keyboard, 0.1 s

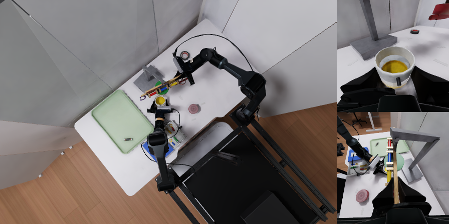R 45 1051 335, -66 68 -33, -46 -2 89, 8. L -52 1269 249, 1 32 95, 100 0 -1, 71. Camera 1284, 0 99 14, 100 0 0

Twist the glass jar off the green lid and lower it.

R> d1 w1 x8 L> x35
